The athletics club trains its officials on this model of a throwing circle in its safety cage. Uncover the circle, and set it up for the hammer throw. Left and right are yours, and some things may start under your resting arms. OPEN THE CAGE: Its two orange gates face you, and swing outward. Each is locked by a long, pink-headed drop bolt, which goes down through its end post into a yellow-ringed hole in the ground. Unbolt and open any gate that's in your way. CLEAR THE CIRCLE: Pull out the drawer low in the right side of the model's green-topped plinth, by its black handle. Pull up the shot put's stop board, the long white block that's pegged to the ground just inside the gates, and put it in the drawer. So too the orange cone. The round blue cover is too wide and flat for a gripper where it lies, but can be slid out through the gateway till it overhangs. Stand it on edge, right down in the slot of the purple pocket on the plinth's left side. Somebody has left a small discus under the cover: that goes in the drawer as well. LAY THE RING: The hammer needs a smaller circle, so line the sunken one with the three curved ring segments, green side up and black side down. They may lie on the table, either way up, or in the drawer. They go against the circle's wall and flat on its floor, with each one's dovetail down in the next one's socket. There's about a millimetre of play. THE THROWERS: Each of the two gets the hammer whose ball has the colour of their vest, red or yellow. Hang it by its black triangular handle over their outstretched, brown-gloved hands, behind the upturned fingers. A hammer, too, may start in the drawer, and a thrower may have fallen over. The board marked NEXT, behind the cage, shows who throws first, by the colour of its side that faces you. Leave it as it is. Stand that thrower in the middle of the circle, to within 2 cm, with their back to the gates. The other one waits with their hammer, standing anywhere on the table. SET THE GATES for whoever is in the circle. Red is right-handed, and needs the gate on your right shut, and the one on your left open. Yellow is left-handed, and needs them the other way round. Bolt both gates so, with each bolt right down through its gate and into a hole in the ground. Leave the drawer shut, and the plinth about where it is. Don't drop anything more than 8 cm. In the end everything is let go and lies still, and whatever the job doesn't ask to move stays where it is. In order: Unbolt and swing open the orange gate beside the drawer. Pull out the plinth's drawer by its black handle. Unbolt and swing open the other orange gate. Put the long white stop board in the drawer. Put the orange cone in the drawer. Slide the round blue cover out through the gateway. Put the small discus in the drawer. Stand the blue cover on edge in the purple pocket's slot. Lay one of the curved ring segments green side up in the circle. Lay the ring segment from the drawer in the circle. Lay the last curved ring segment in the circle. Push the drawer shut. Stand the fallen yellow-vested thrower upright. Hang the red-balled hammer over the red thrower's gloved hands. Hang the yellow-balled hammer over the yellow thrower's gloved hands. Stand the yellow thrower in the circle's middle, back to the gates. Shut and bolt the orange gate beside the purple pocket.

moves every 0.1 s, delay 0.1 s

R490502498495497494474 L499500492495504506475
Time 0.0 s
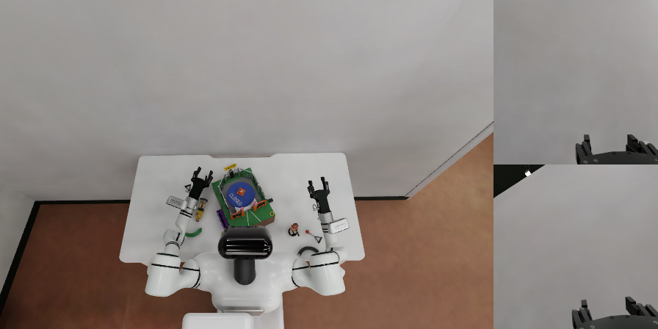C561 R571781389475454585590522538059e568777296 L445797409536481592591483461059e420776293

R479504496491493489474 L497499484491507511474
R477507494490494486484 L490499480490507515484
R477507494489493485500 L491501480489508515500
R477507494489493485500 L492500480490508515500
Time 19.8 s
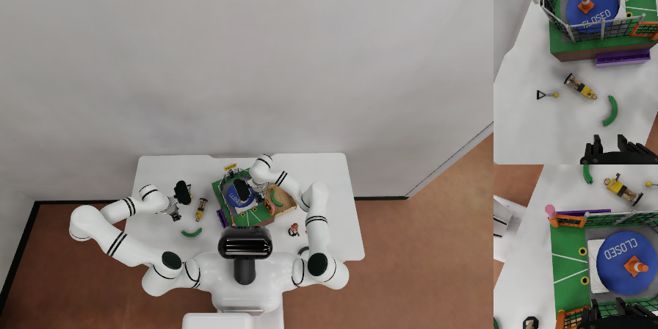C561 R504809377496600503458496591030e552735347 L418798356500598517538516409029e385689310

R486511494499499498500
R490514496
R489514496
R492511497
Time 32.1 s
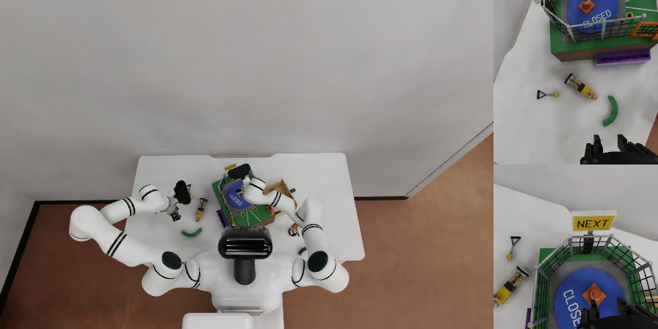C561 R490814391484591539590498543033e550752338 L418798356500598517538516409030e385689310

R495504502502504501500
R496503502501505501500
R495504502501505502500
R495503502501505502500
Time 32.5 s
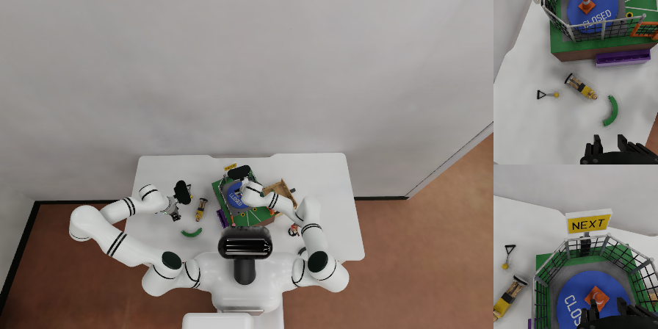C561 R488816392485590541594500535033e549752339 L418798356500598517538516409030e385689310

R497502500e499495504
Re501493505
R499498502
R499498501
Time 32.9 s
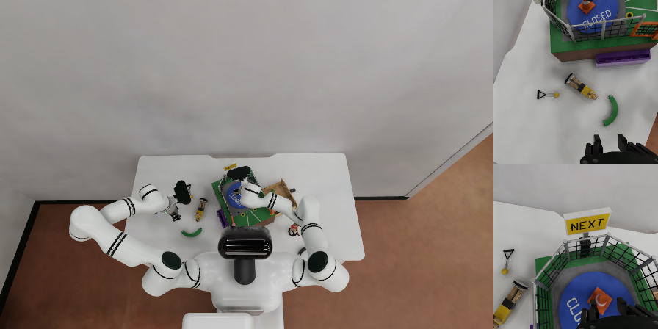C561 R488817392485589542595501532033e549751339 L418798356500598517538516409030e385689310

R499498501
R499498501
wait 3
R499507503
R498513505
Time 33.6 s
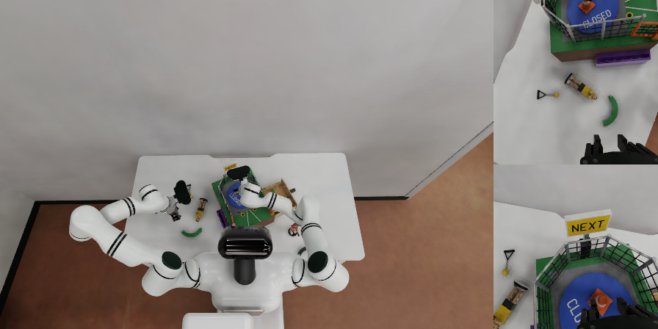C561 R487817392485589542595501532033e549751339 L418798356500598517538516409030e385689310

R497516506
R497517506
R499510503500499499473e499496502
R499503500500499500473e502495504
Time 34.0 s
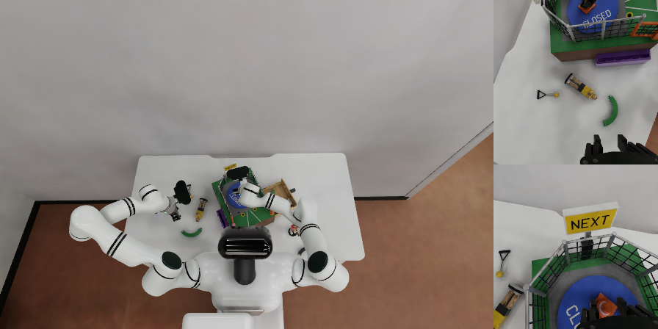C561 R487823395485589542595500532028e547752339 L418798356500598517538516409030e385689310

R499499501501500500485
R500500500501500500491
R499500500500499500492
R500500500500500500491
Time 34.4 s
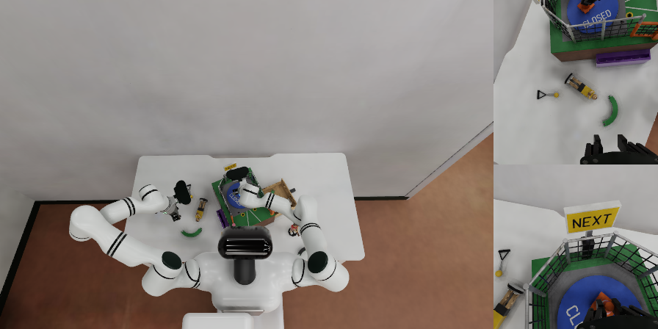C561 R486823395485589543595500533016e547750340 L418798356500598517538516409030e385689310

R501485501
R500470500
R498477501
R499493501
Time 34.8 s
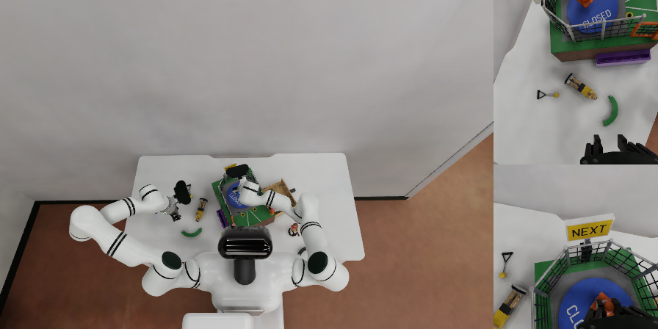C561 R487817395486589543595500532016e548748341 L418798356500598517538516409030e385689310

hold
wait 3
R511481504500505501490
R523463508500510502490
R531457511501512501490
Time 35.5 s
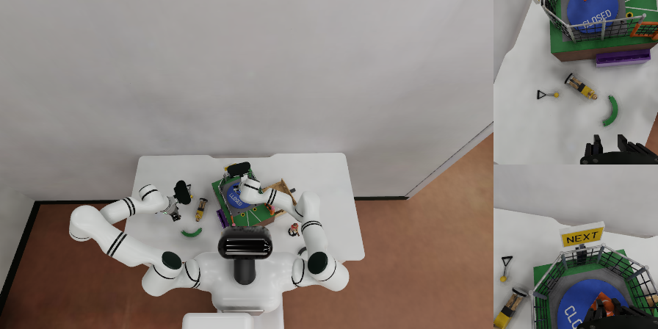C561 R490811396487589543596501527016e549746342 L418798356500598517538516409030e385689310

R534461509500513501490
R535476508500512501490
R535489508500512500490
R534498505498511500490
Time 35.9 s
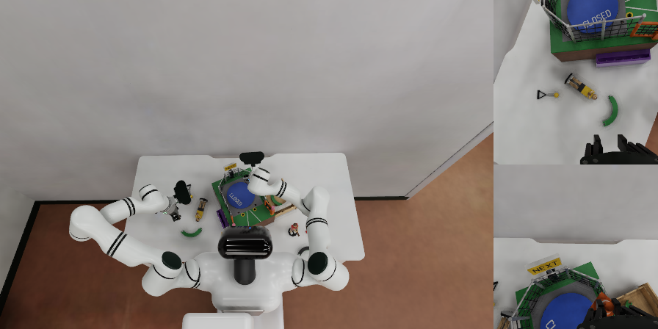C561 R503797400493589546600503510016e555741345 L418798356500598517538516409030e385689310

R530510505499509500490
R529522504499509500490
R528527502498508499490
R524529503499508499490
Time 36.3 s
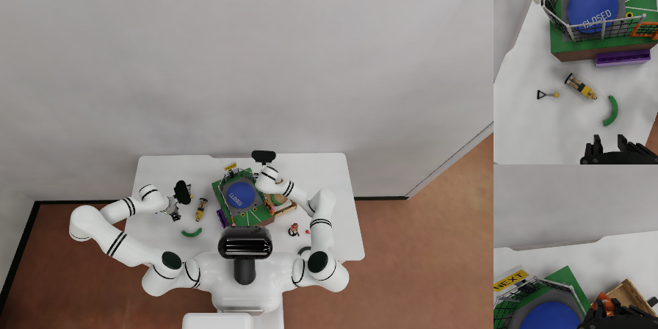C561 R515801402499589545600503496016e560743343 L418798356500598517538516409030e385689310

R521532503499508499490e504520489
R519533502499507499490e502520488
R518533502499507500490
R518535502499507500490
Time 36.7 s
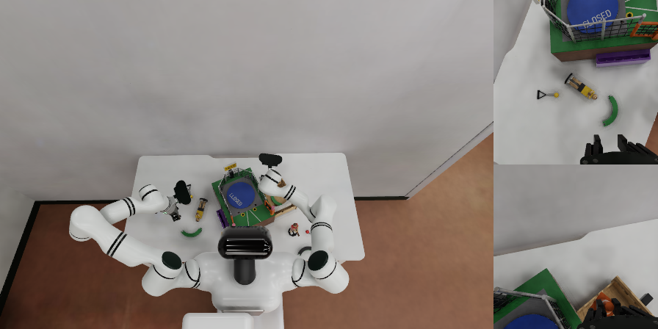C561 R523813404505589545599502486016e562750340 L418798356500598517538516409030e385689310

R518535502500507499490
R516534503500507499490
R515534503499507499490
R516534503499507499490
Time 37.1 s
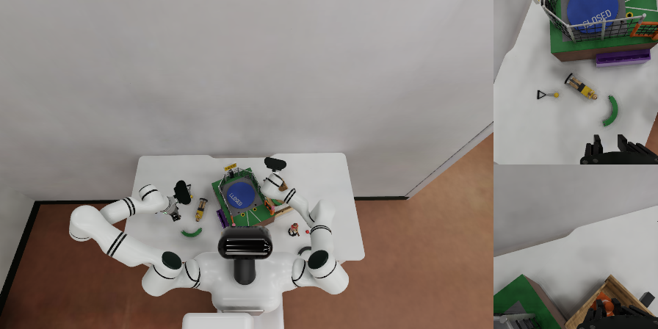C561 R530827407510589544597501476016e562754337 L418798356500598517538516409030e385689310

R514533502500506500490
R512529501500506500490
R510524501500505499490e496499501
R507519501500503499490e496496503
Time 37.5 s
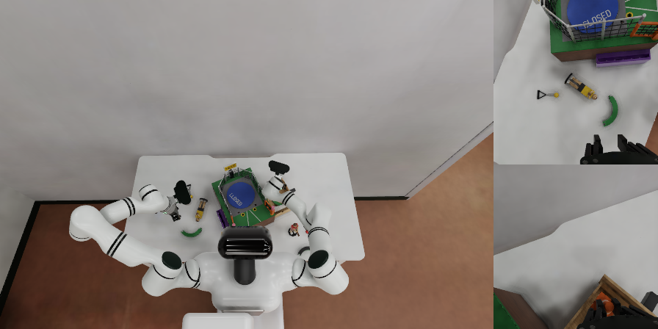C561 R535839408514589543594501467016e559757335 L418798356500598517538516409030e385689310

R504511503500501500490
R502510501
R500510500
R499508500
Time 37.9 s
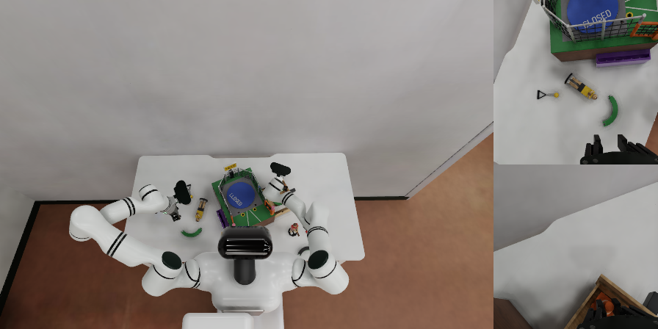C561 R537844409516589542593501464016e558756335 L418798356500598517538516409030e385689310

R500507500
R499507500
R499507499e497496503
R499507500e497496504
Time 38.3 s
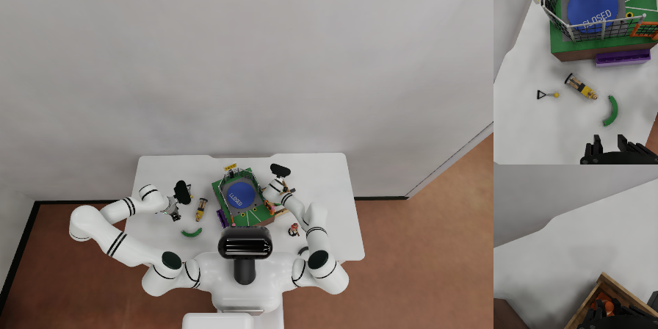C561 R537847408515589542593501464016e556757335 L418798356500598517538516409030e385689310

R501504501
R500501500500501499514
R498500499500500500509
R499500499500500500505
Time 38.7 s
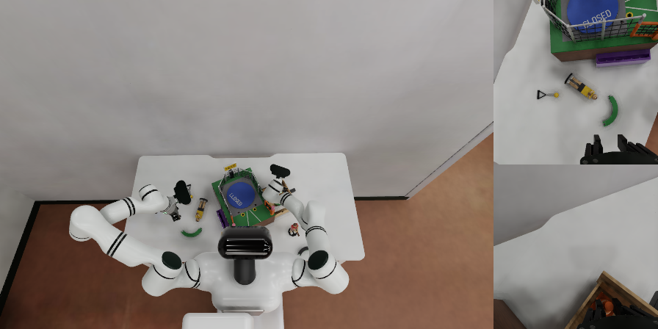C561 R537848409516589542593500464021e556756336 L418798356500598517538516409030e385689310

R502501499
R503502498
R500501499
hold
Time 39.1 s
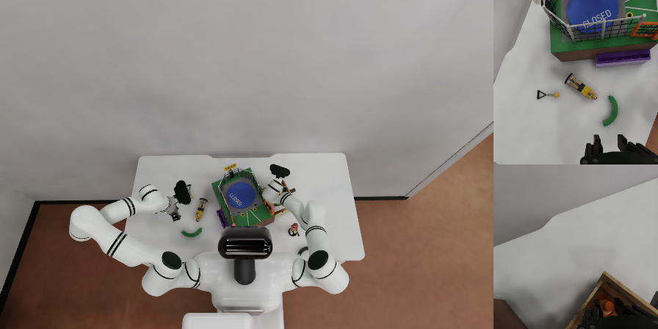C561 R537848409516589542593500464024e555756336 L418798356500598517538516409030e385689310

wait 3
R501488496 L513502508501494499530
R502475492499500501500 L526503515502489498530
R504473493498499501500 L530503517503492498518
R507475487497500502500 L528503516503492498500
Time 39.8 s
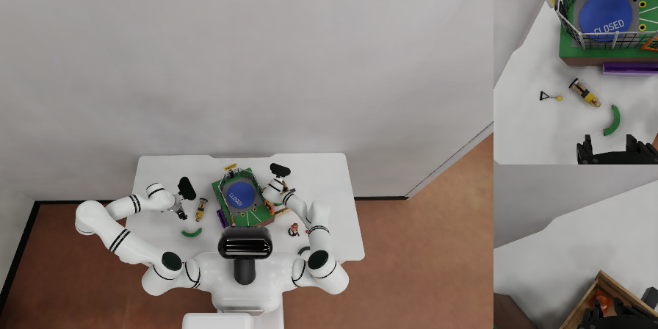C561 R536843407515590542593500464024e559755336 L423798359499598519548517414056e386692314

R507475480496500503500 L528503516502490498500
R509475478496501502500 L528503515502491497500
R509475477496500502500 L528502515503491498500
R508476476496500503500 L526502515503490498500
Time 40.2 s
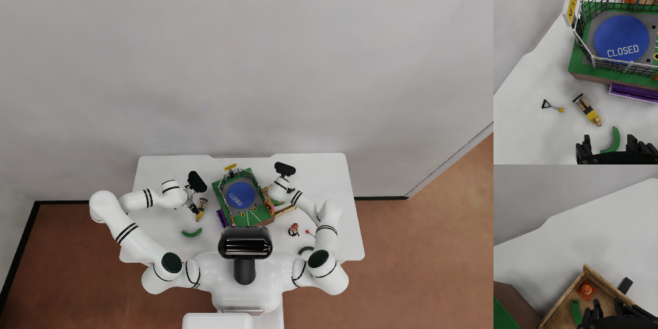C561 R539833400513592537593501464024e569753336 L434799366500597523561518423058e391696324

R510477476496500503500 L527502515502491498500
R509477475496500503500 L525503514502490498500
R510478474497500503500 L526503515503490497500
R510479474497500503500e517500490 L525502514503490498500
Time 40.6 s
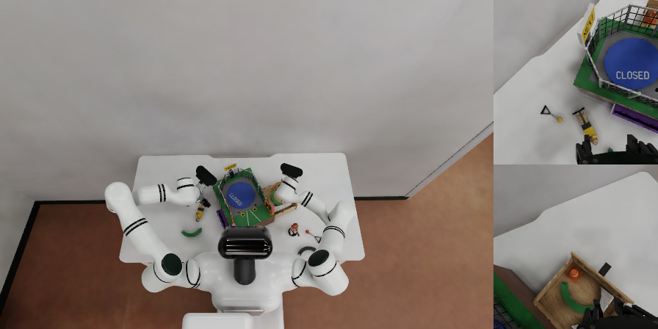C561 R543822388508595531594503465024e579750334 L445800373499596527576518437058e400700334

R511479473496500502500e515501490 L523502514503490498500
R510479473496500503500 L523503513502490498500e520514515
R510479474497500503500 L521504513502490498500e520515514
R511479474497500502500 L522504513503490497500
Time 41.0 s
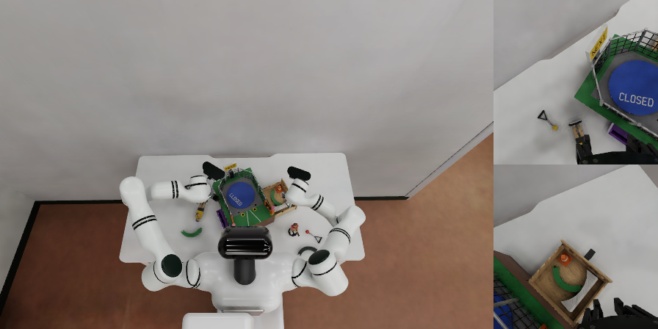C561 R546814378505596526594505465024e585749331 L453801378497595530585518450058e407704340

R510479474497500502500 L521504513503490498500
R511479474497500502500 L521504512502490498500
R511478475497500502500 L520505512502490498500
R511477475496500502500 L518505513503489498500
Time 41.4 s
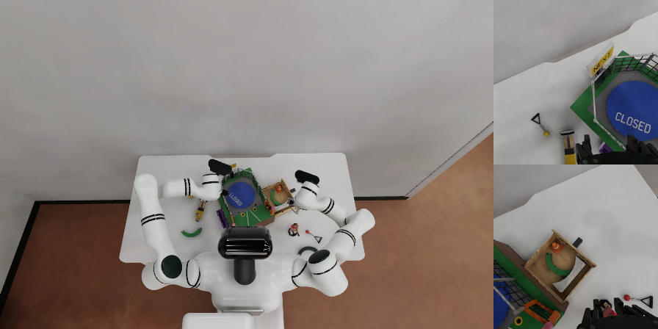C561 R551805365502598521593506465024e592746328 L462803385495594534593516468058e417709345

R511478476497500502500e522474495 L517505512503489498500
R507487487e520474496 L518508514503487497500
R504496497 L520510517504485497500
L519513518504484497500
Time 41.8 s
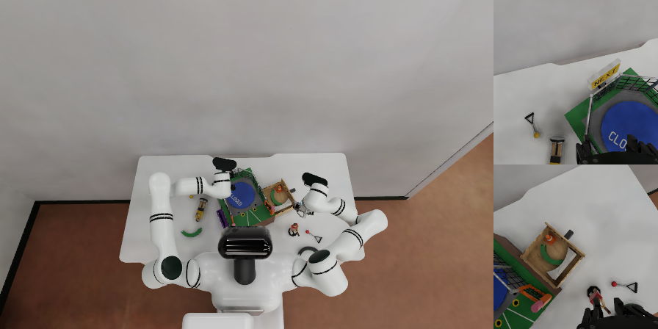C561 R554798358500598518593507464024e598739326 L468804390493593537598513485058e425712347

L518515517504484497500
Re506486500 L514518517504484497500
Re507484500 L513519516504484497500
R500498501 L509521515504485497500
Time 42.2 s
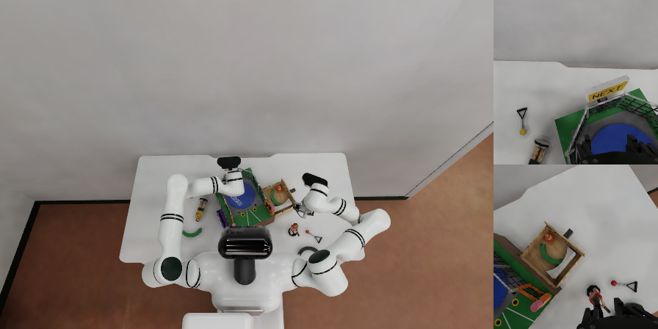C561 R554798357500598517593507464024e599736326 L475811399487590541599508514058e438720348

L506521513503487497500
L503517509502490498500
L502513507502493499500
L501512506501495499500
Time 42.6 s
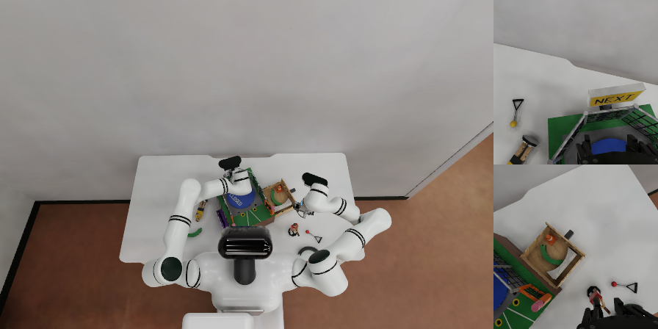C561 R554798358500598518593507464024e600735326 L477818405483589542595503532058e447726347

Re504490500 L501510505501495499500
Re503491500 L501508504501496499500
L501507503501497499500
L500507503501497499500
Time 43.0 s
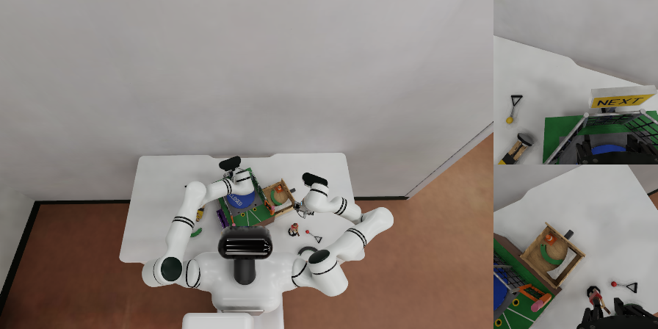C561 R554798358500598518593507464024e601733326 L476822407481589542592501538058e450729346

L500507502501497500500
L500507502501497500500
L501505502500498499500
L501502501
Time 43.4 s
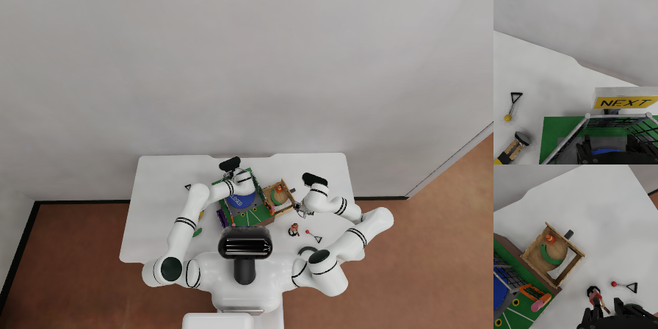C561 R554798358500598518593507464024e601733326 L476824408480588542591500542058e452731345

hold
L502501499
L501501499
hold
hold
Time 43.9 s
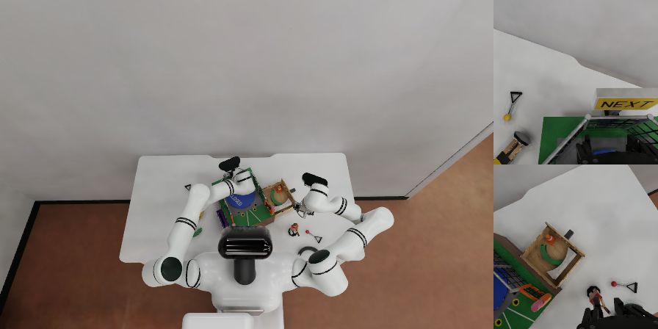C561 R554798358500598518593507464024e601732326 L476825409480588542590500543058e453731344

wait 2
L501506499
L501511499
L500513499
L500512500
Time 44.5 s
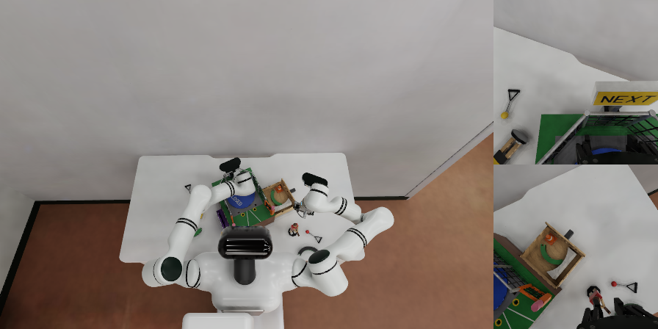C561 R554798358500598518593507464024e601732326 L477827408480589542590500543058e454733344

L502508495
L503503491
L504500490
L503499491
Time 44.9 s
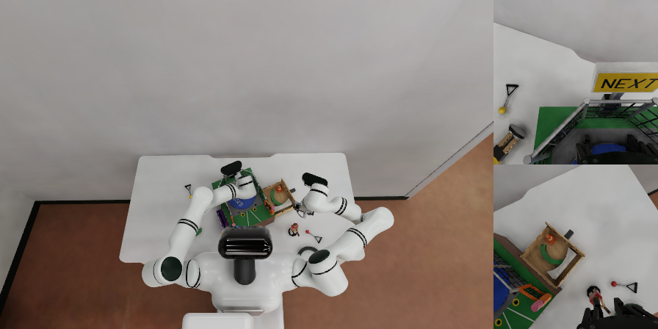C561 R554798358500598518593507464024e601732326 L478830406481589542590499543059e455735343

L503499490
L504500489
L504500487
L505500486499500500500
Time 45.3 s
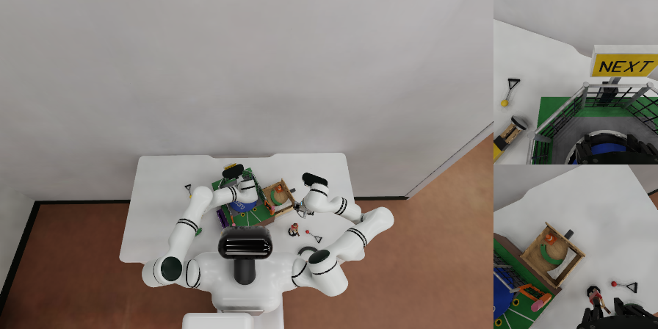C561 R554798358500598518593507464024e601732326 L480830401480589542590499543059e454734343

L505500487498500500500
L505499487
L508499484498500499500
L509500481497501499500
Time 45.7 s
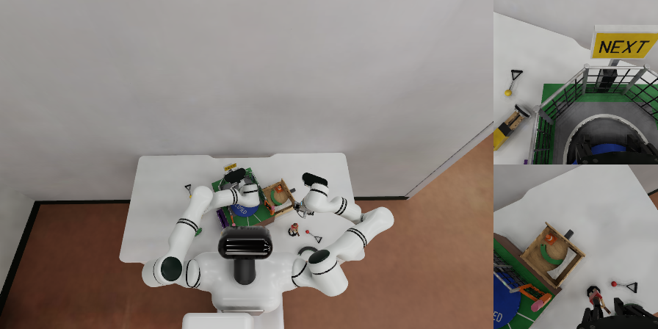C561 R554798358500598518593507464024e601732326 L483830395481590540590500543059e454734343

L508499481496500498500
L509499481496500498500
L508499481496500498500
L509499480496500498500
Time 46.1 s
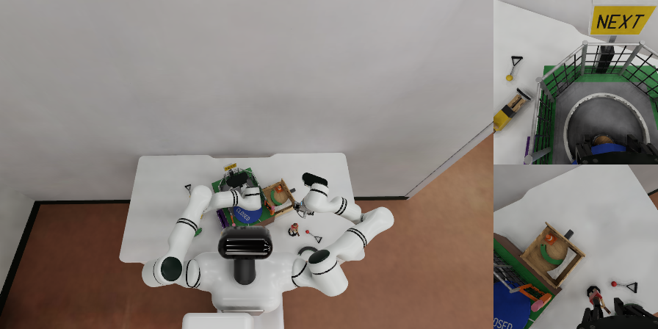C561 R554798358500598518593507464024e601732326 L487830388483592536590500543059e454733344

L508500482495500498500e502494501
L506500485495500498500e502494501
L505499489497500499500
L503499494
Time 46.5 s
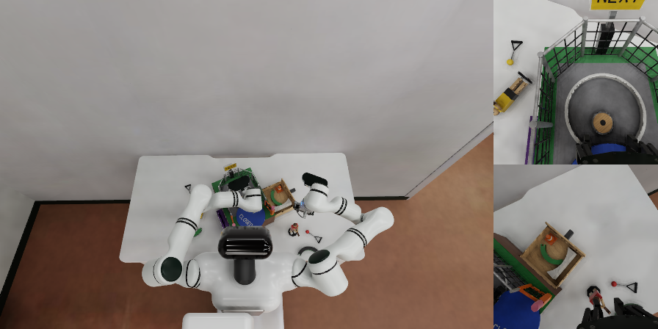C561 R554798358500598518593507464024e601732326 L490830380486595529590500543059e454732344

L503499495498500499500
L503500493
L502500493498500499500
L502500493497500499500
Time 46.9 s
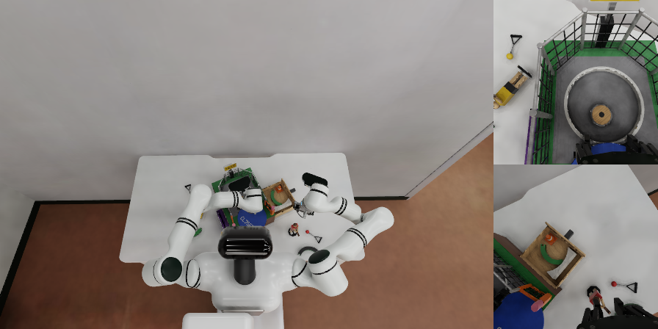C561 R554798358500598518593507464024e601732326 L492830377488596527590500543059e454731344

L502500494
L502500495498500499500
L501500496
hold
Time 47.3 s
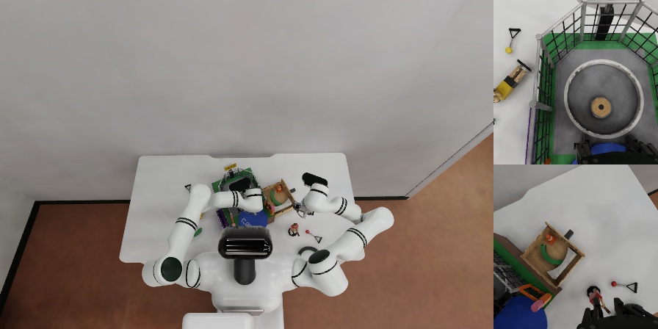C561 R554798358500598518593507464024e601732326 L493830375489596524590500543059e454731344

hold
hold
L499491502
L499482504
L501481506503501493500
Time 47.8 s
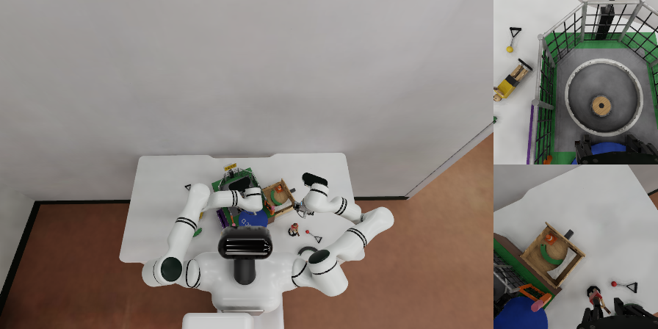C561 R554798358500598518593507464024e601732326 L493828374489597523590500543059e451730345

L503485505505502486500
L501486503506502483487
L501485503506502482487
L500485500505502482492
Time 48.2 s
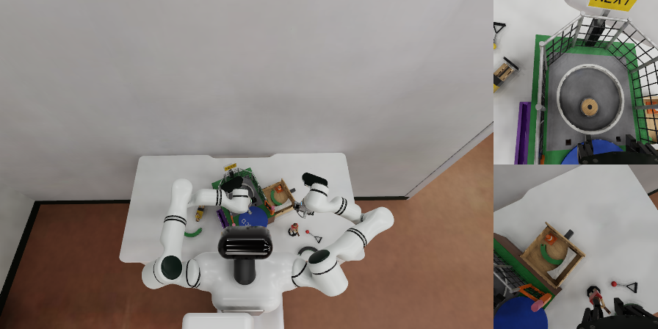C561 R554798358500598518593507464024e601732326 L495821375510595529589478540051e437728347

L499484499505500483500
L500483496506500483500
L500483495506500482500
L499483492505499482500
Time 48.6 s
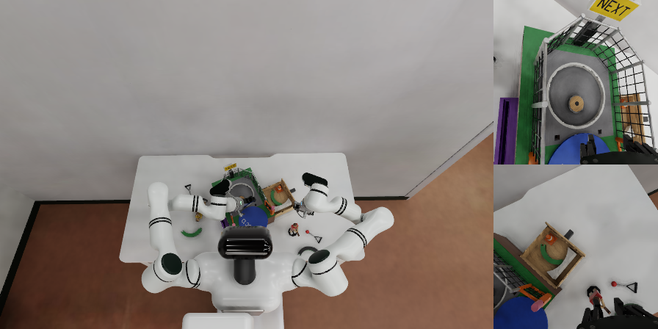C561 R554798358500598518593507464024e601733326 L497814374534586537580453536046e417731342

L498482490505498482500
R486503505501498499525 L499485489504498485500e465526466
R472506510502497498525 L498489490503498488500e473525467
R465507511503496498515 L499489490502498488500
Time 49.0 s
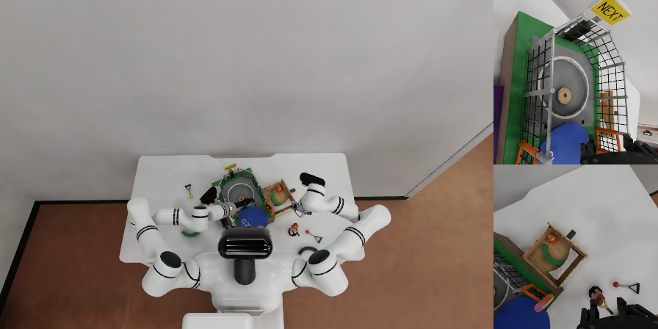C561 R551799359500598519594506465039e598733329 L497807370553573543566433534046e401739331

R479504507502498499500 L499493493501499493500
R479502506501497499500 L498494494502498493500
R472503510502497498500e472497520 L499490490503497490500e486526460
R465503511502496498500 L499490486502497489500e487531449
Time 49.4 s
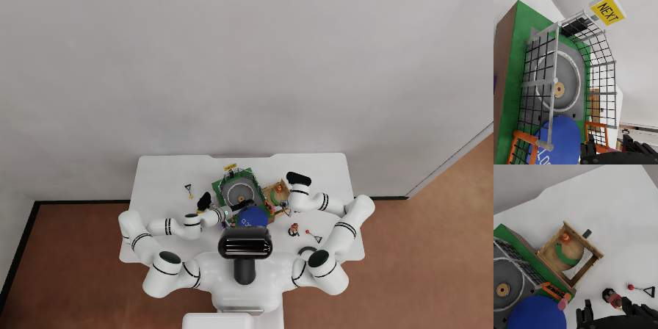C561 R540800362502598521595505469048e588735337 L497803367561564547556424532046e394745320

R478501507502497499500 L500494491501497492500
R478502506502497499500 L499495490501497492500
R472504509502496499500 L500491487503497490500
R465504511502496499500 L499491484503496489500e501521439
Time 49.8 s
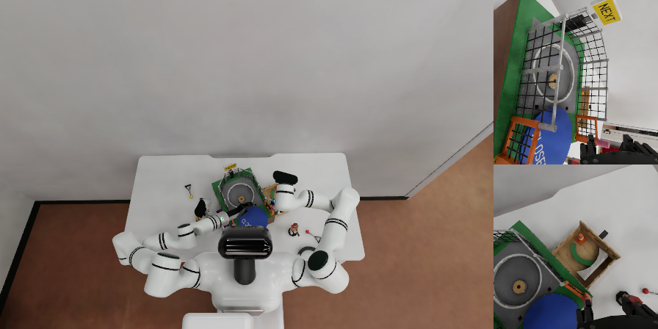C561 R529802366502597524596504474048e577734343 L497800363567554551544416531046e391754303

R479502507 L499495490501497493500e505517455
R478504507501497499500 L499497489500495491500
R473507510502496499500 L499495484503495490500
R465508511502495500500 L497497480503494490500
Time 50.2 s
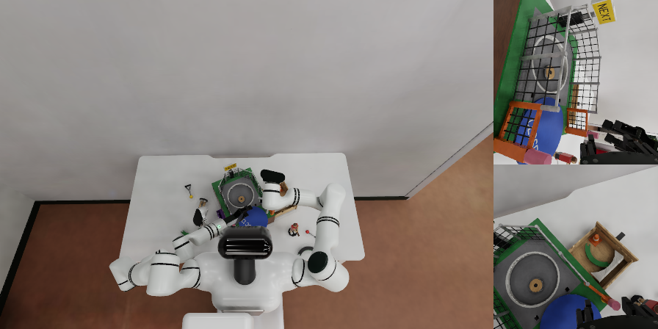C561 R518803369503596527597503478048e567734346 L496797357570543557532410529046e392760283

R480505507 L498498489502496494500
R480507508502498499500 L497503488501496493500
R475512511502497498500 L497504483504495492500
R468514511502495499500 L496508479503492491500e521495453
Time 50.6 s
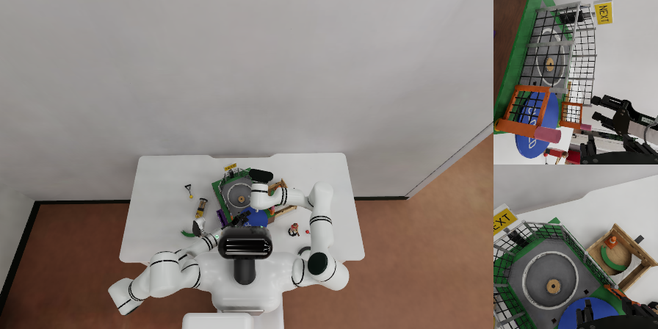C561 R510806373503596529598503481048e559735347 L496796352571533562522406526046e395760267

R482508508 L498504488502495493500
R483511508501498499500 L496512489501494493500
R479518512501497499500 L496520483506493495500
R473522512502496499500e474510493 L496528479505492495500
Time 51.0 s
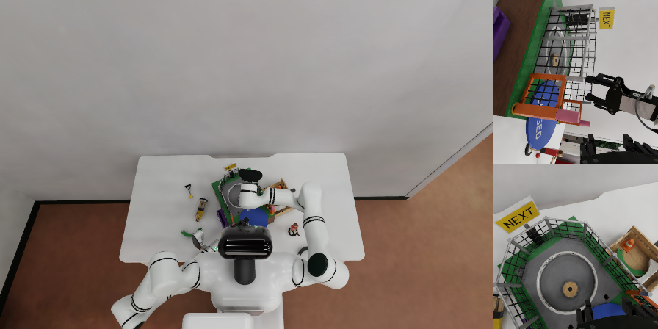C561 R499812377502595531599502487048e549736346 L494800345568521570509403521046e403759254

R484513508e483507495 L498515488503495496500e508505499
R486515507 L499518493503497498500e503510510
R484522512501498499500 L497527494504496499500
R482525511501497499500 L499534491504496500500
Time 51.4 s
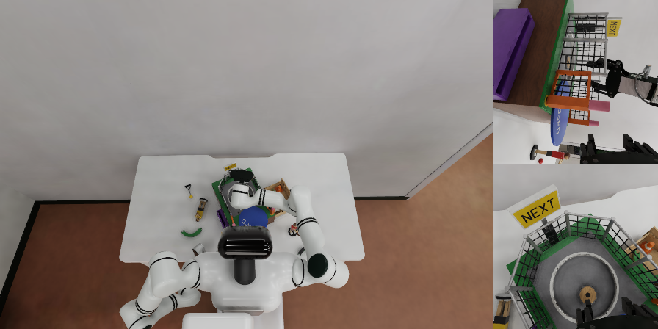C561 R491819382502594533599501490048e541739344 L492810340563514576504401516046e408762252

R487516507 L501519495504497499500e511514513
R495506503 L502516498503499500500e506512516
L500516500502499500500
Re499493503 L501516499502499501500
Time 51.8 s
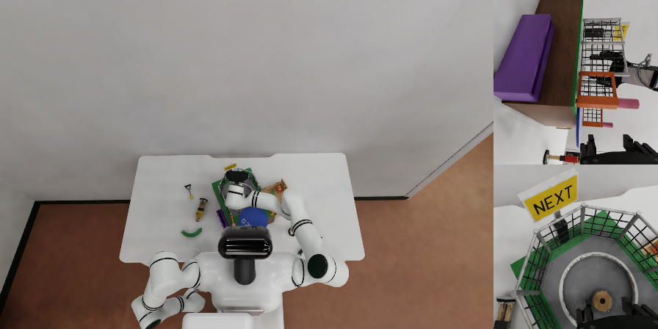C561 R487825384502594533600501492048e535740342 L492819338560511579504401511046e414767256

Re499491503 L502512499
L502509500502499500500
L501508500
L502506500
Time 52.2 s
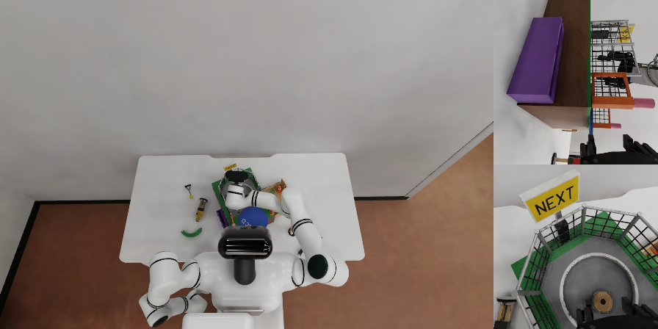C561 R487825384502594534600500492048e535739343 L491825337559510580504400509046e418771259

L501506500
L501506500501500501500
L501506500
Re499491503 L502504500
